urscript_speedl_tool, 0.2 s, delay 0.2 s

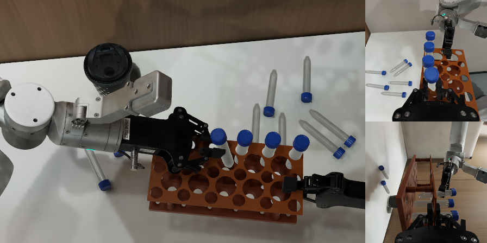R 153 748 246, -99 0 14, 0 -100 -1, 4. L 44 715 294, 94 34 -1, 0 -1 -100, 13. Camera 970, 0 91 42, 100 0 0

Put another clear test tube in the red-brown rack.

speedl(in_tool([0.002, 0.000, 0.001, 0.00, 0.00, 0.00]), a=5) # right
rq_move(255) # right
speedl(in_tool([0.001, 0.003, 0.005, 0.03, 0.04, 0.02]), a=5) # left
rq_move(159) # left
